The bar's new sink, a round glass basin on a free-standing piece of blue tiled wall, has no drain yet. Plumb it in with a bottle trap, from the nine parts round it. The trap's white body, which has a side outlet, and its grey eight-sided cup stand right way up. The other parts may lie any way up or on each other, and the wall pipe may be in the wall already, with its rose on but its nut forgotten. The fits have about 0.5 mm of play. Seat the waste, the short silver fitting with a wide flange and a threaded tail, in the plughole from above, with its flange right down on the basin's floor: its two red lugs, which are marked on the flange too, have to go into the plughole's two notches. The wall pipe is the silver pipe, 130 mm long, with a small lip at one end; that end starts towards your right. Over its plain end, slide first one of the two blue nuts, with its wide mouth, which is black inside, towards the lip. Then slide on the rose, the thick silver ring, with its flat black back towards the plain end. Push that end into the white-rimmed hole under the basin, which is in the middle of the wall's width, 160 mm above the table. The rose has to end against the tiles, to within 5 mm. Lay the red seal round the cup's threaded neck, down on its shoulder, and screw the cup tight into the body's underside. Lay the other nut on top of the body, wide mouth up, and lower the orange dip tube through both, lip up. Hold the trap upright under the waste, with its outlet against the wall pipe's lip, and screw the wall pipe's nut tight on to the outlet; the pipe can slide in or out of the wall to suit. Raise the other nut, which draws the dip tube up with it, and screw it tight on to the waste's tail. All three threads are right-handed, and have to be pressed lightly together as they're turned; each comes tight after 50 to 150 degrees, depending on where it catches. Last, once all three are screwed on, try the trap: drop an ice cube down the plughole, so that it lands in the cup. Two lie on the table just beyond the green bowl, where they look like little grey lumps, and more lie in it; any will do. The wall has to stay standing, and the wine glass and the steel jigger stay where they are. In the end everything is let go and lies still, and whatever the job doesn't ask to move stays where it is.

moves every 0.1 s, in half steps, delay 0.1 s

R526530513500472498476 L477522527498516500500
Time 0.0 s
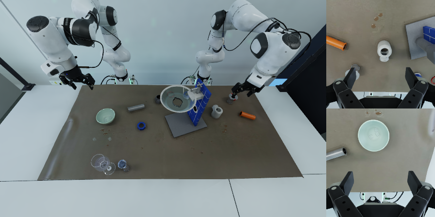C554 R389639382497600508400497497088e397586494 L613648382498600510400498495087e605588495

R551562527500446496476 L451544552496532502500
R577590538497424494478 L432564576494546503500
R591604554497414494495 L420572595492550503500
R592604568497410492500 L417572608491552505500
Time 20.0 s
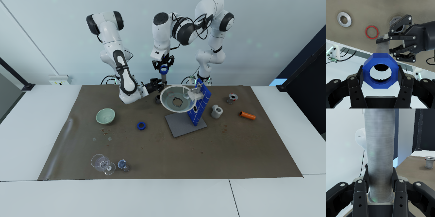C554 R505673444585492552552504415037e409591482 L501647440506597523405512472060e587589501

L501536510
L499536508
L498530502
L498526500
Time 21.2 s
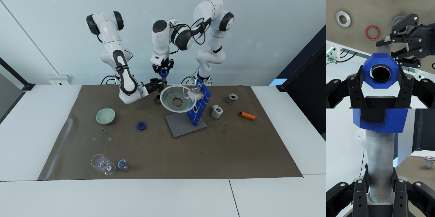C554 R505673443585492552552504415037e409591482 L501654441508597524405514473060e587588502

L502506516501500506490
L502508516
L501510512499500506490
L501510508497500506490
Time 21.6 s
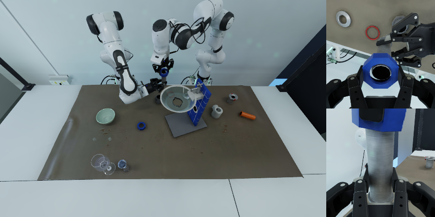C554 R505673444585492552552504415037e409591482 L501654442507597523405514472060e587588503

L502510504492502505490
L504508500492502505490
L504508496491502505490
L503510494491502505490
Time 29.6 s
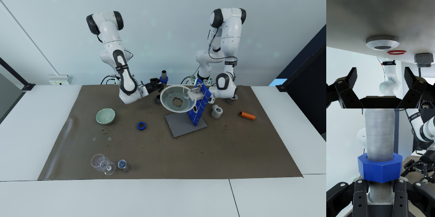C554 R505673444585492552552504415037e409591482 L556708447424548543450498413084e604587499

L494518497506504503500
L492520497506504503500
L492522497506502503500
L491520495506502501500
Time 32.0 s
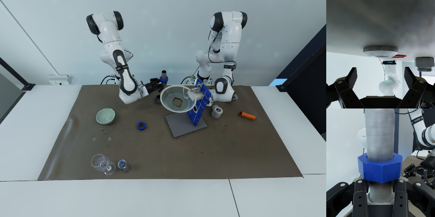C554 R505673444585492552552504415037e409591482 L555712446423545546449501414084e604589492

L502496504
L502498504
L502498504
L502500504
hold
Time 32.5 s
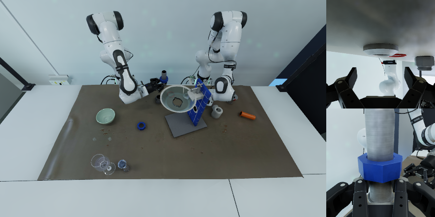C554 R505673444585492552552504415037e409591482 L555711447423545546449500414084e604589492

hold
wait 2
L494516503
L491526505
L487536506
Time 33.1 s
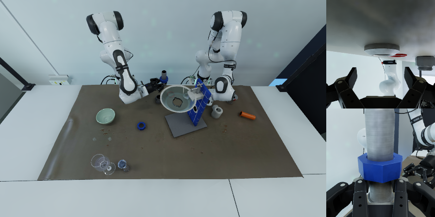C554 R505673444585492552552504415037e409591482 L555711447423545546449501414084e604589493

L486534502
L482536500
L481538496
L479540496
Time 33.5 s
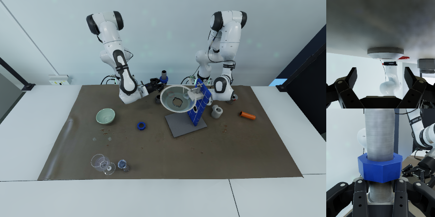C554 R505673444585492552552504415037e409591482 L555713449424545546449502414084e604589493

L479542496
L479542494
L477544494
L479538494
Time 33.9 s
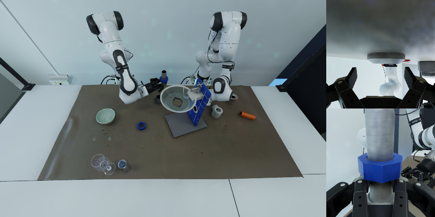C554 R505673444585492552552504415037e409591482 L554716450423546545450501414084e603589491

L481534494
L483528492
L485526492
L485524490
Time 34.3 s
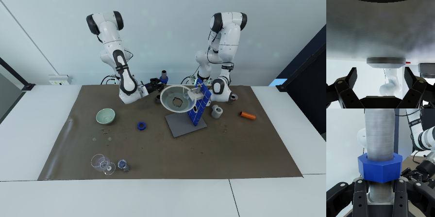C554 R505673444585492552552504415037e409591482 L553717450423545546449502414084e603590490

L485524490
L487522493
L491516493
L497508492
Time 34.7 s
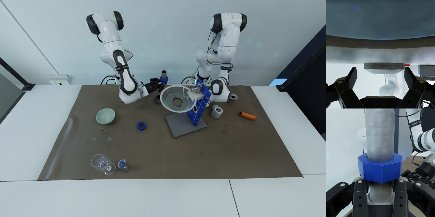C554 R505673444585492552552504415037e409591482 L551720450423545545449501414084e603590488

L501500490
L501496492
L502496496
L502496502
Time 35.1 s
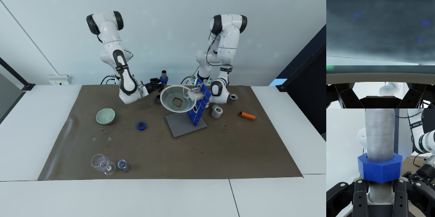C554 R505673444585492552552504415037e409591482 L551721449423545546449500414084e602591486

L502496504
L502496504
L502496504
L502496504
L502496504
L502496504
L502496504
L502496504
L502496504
L500496504
L500496504
L500498504
L502498502
hold
L502498500498500500460
L502496500498500500460
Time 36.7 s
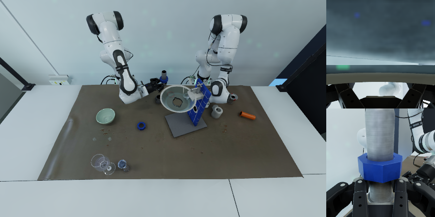C554 R505673444585492552552504415037e409591482 L551721449423545546449501414084e602591486

L500498500498500500460
L502500502498500498460
L502502502500500498460
L502500500498500498460
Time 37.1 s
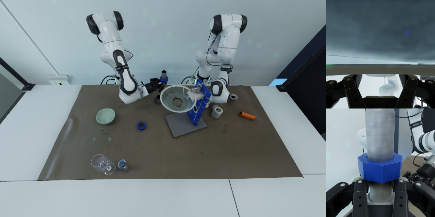C554 R505673444585492552552504415037e409591482 L551720449423545545449500414068e603591486

L502500500498500498460
hold
hold
hold
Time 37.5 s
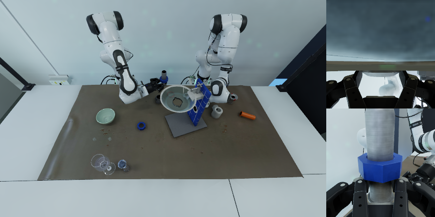C554 R505673444585492552552504415037e409591482 L551720449423545545449500414068e603591487

hold
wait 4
L498472500
L498444500
L492418499491504511490
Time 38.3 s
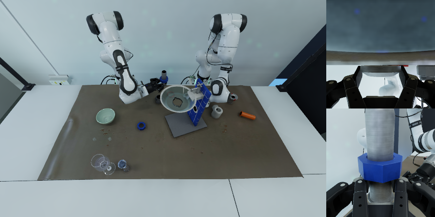C554 R505673444585492552552504415037e409591482 L551719449423546545450500414068e603590488

L486398500480508520490
L478394500464514536490
L474394501451518550490
L468398500442518559490
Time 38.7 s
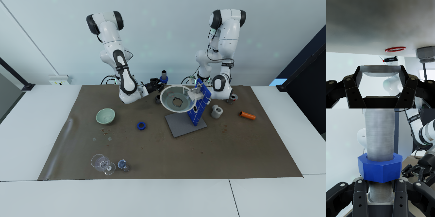C554 R505673444585492552552504415037e409591482 L549707448422543544445485418068e603588497

L461400494441516563490
L461400490439516565490
L460398488439516565490
L460396486437512565490
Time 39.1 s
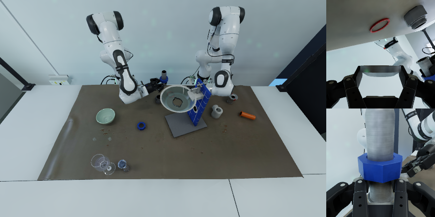C554 R505673444585492552552504415037e409591482 L544693448416533542446447434068e603586504

L460396484435508564490
L460394482433504564490
L460392484430502562490
L458392487430502562490
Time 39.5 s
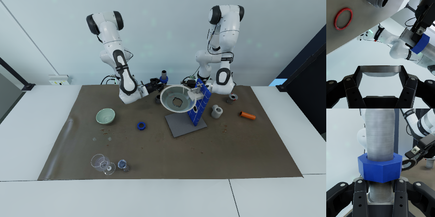C554 R505673444585492552552504415037e409591482 L539680447410520539463416460068e603586509

L458392488430502562490
L459394490430498562490
L458394488430496562490
L460394488430492560490
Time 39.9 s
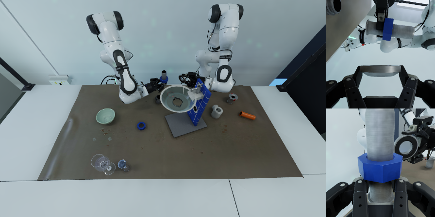C554 R505673444585492552552504415037e409591482 L533666446407507536490401493068e603585513

L460394488428488558490
L462392488428484558490
L463390490428484558490
L461396490430482558490
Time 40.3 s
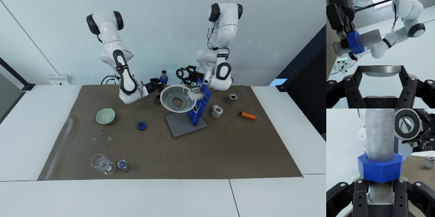C554 R505673444585492552552504415037e409591482 L527653444406494533516406529068e604585517

L459404490430482558490
L449422490430480556490
L440438488430476556490
L426460486430472554490
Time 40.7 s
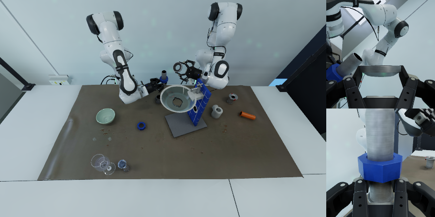C554 R505673444585492552552504415037e409591482 L521641444406481530534429561068e604585519

L416478485432470554490
L411496482435468553490
L407508474439468551490
L418522471449472544490
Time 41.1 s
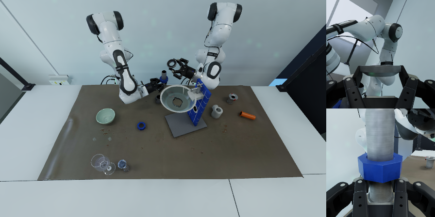C554 R505673444585492552552504415037e409591482 L510636445409468527538465586068e602585517

L430528468458476539490
L448530466469482532490
L462532464479486526490
L474532465488492519490
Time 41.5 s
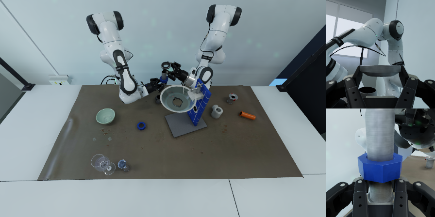C554 R505673444585492552552504415037e409591482 L501641446412461525532489594068e599586507

L480532468494494515490
L485524470495496513490
L485520475497496510490
L485510477497498508490
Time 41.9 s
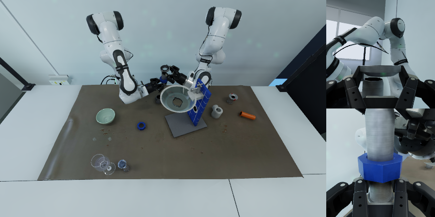C554 R505673444585492552552504415037e409591482 L500646444412458524530493595068e597587500

L488504479497498508490
L488500479497498508490
L488500481497498508490
L488500481497498508490
L488500481497498508490
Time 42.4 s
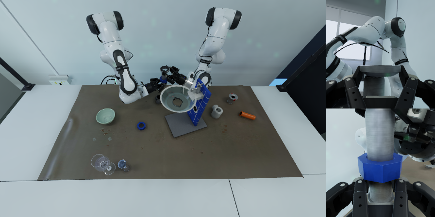C554 R505673444585492552552504415037e409591482 L499647444412458524530493595068e596588499

L488502481497500508490
L490504483499500506490
L494504487
L499502490
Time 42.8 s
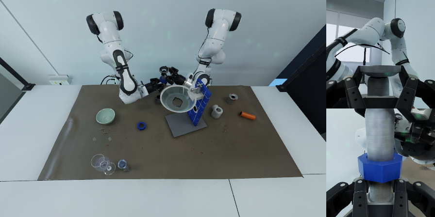C554 R505673444585492552552504415037e409591482 L498647442414456525530496595068e595589495

L502498496
L504494502
L504494504
L504494504
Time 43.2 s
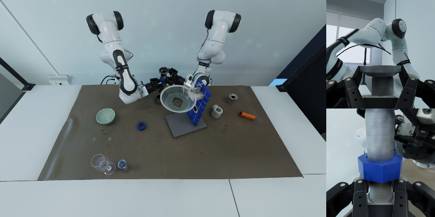C554 R505673444585492552552504415037e409591482 L497648441414455525530496595068e594589493

L505494506
L503494506
L503496506
L503496506
L503496506
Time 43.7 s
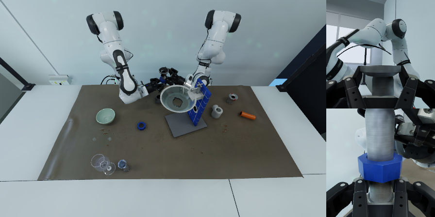C554 R505673444585492552552504415037e409591482 L498647441414455525530496595068e594589493

L503498506
L502500504
L502502504
hold
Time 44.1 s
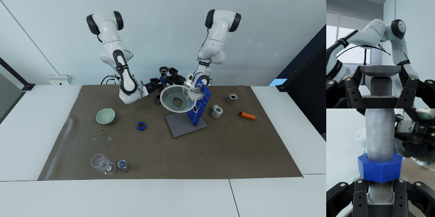C554 R505673444585492552552504415037e409591482 L498647442414455525530497595068e595589494

hold
L498502498
L498502496
L498502496
L497500494504500498490
L495496492504500496490
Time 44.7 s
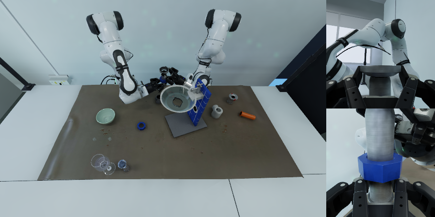C554 R505673444585492552552504415037e409591482 L498647442414455525530496595068e595589495

L497496494
L498494496
L498496498
hold
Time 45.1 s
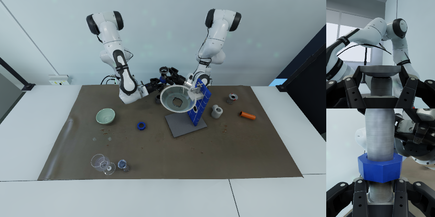C554 R505673444585492552552504415037e409591482 L498647441413456524529495595068e595589495

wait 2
L498502500
L498504500
L498508500
L498510500
L498512500
L500516502
L500518502
L500522502
L500526502
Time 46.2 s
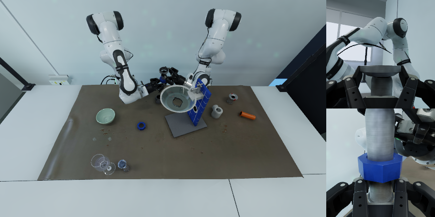C554 R505673444585492552552504415037e409591482 L498647441413457524529494595068e595589496

L500532500
L498532500
L498536500
L498538500
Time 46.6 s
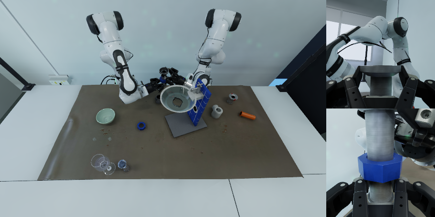C554 R505673444585492552552504415037e409591482 L498649441413457523529493595068e595589495

L500536500
L500534500
L500530500
L500526500
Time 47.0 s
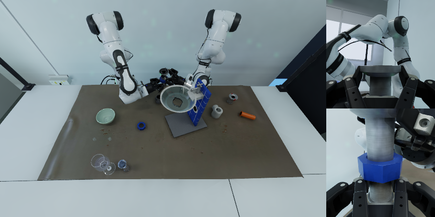C554 R505673444585492552552504415037e409591482 L498650441413457523529492595068e595589494

L502524500494502503490
L502522500494502503490
L502518500
L502510500
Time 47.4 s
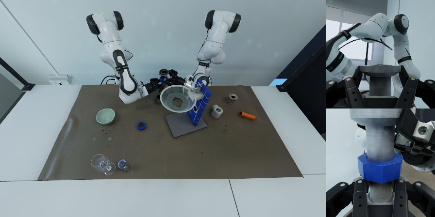C554 R505673444585492552552504415037e409591482 L498653442412458523528493596068e594590492

hold
L502496500
L502494500
L502494500
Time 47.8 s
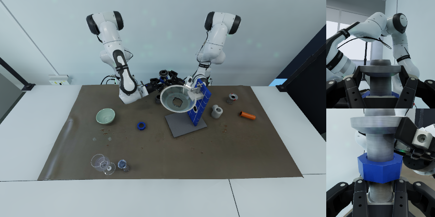C554 R505673444585492552552504415037e409591482 L498654442413457524530494595068e593591489

L502496500
L502496500
L502496500
L502496500
L502496500
L502496500
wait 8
L502504500
L500510500
L500514500
L500520500
L500526498
L500530498
L498530498502500498514
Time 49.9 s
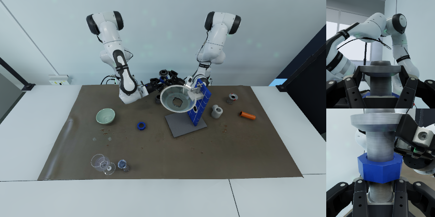C554 R505673444585492552552504415037e409591482 L498654442413457525530495595068e594591489

L498528498502498498514
L498528498502498500514
L498528498502498500511
L494528503
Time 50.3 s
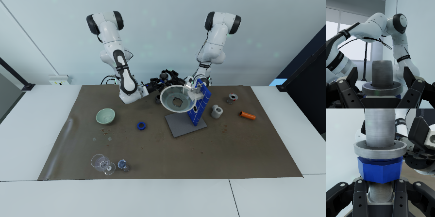C554 R505673444585492552553504415037e409591482 L498654441413457524529495595082e594591489

L492526505
L492520505
L492510505
L492502505
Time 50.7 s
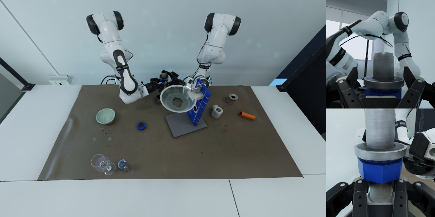C554 R505673444585492552553504415037e409591482 L498657441413457523528493596082e593592487

L494494505
L496492502
L498492500
L500494500
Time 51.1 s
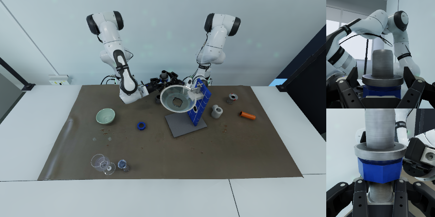C554 R505673444585492552553504415037e409591482 L498658441413457523529494596082e593592486

L500496500
hold
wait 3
L529488493
L559478483
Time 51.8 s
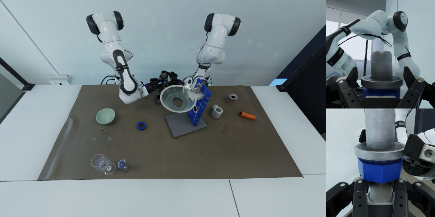C554 R505673444585492552552504415037e409591482 L497657441413456524529494595082e593592487

L584476479503502494506
L600476477507502489506
L611486482521506472506
L614498489532510458500
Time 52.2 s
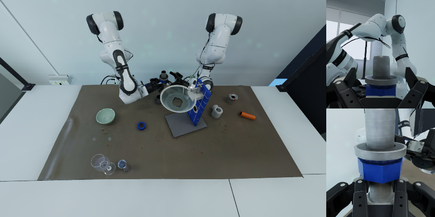C554 R505673444585492552552504415037e409591482 L508656438413458525531493595087e596591488

R503500492491502513490 L617508499538512447500
R506500483483502528490 L615518503540510441500
R510498479474502539490 L613524504542510439500
R512488481471502547490 L609526504542508439500
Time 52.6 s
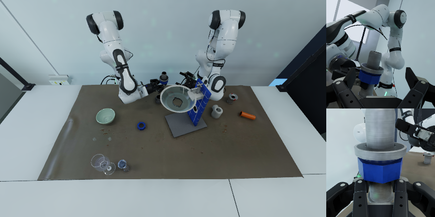C554 R505675441586499551551504414037e408591483 L525658436407475528535470589088e602588496

R516482484467502550490 L609530502542506439500
R517482486467502550490 L606530498542506439500
R515484486469502550490 L608530492542500439500
R512488485469502550490 L607530488541494437500
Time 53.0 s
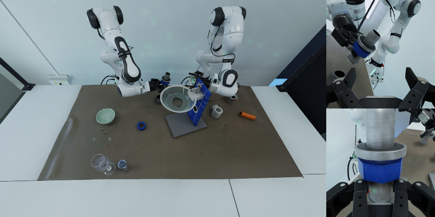C554 R507675437584527548549503413037e407587493 L542663437405497532527443578088e606586505

R512492481469504548490 L607530488541490437500
R514492478469504548490 L608528490541488437500
R513492476471504545490 L608526492539486437500
R515490474471504545490 L610526490539486437500
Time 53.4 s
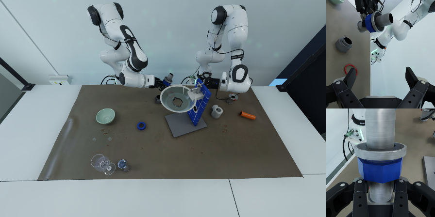C554 R508675434574553540547501412037e406586501 L559669436408520533506423564088e607586509

R517490470471506545490 L610528490539486437500
R519488468469506544490 L610528490539484437500
R520486466466508540490 L607530488535478438500
R520486464462510536490 L607530486533472438500
